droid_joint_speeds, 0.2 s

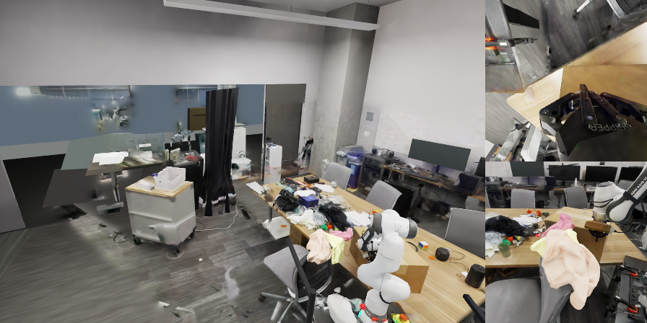R joints -32 0 13 -151 -24 152 89, 408 -154 212, -1 -18 -98, 100 6 -2, 0. Camera -1091 672 1526, 94 10 -33, 11 -99 0

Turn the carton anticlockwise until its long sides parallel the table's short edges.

[-0.05, 0.02, -0.05, 0.02, 0.00, 0.02, -0.09, 1.00]
